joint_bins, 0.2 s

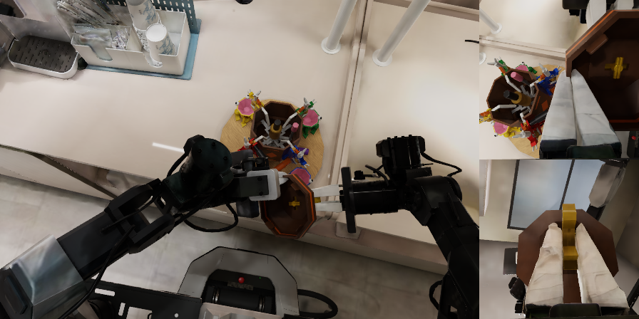R joints 16 116 -89 47 69 87, 298 -68 253, -19 94 -30, -92 -27 -28, 10. L joints -41 103 -84 9 -20 32, 323 -18 309, 39 -77 -50, -92 -27 -29, 4. Camera 164 24 935, 27 5 -96, 17 -99 0

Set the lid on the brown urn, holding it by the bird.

128 128 128 128 128 128 0 128 128 128 128 128 128 37
